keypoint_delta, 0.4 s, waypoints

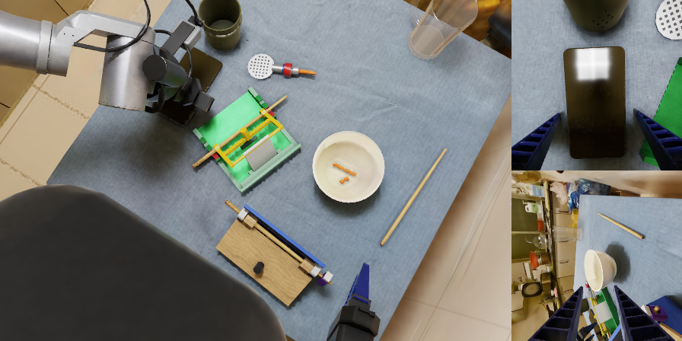R 171 743 -45, 39 47 79, -8 87 -48, 42. L -145 879 322, 16 95 27, 86 0 -51, 102. Camera 904, 0 99 17, 100 0 0

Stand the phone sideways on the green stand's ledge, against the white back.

R500500500500496502500504498 L500512503505499499496499502
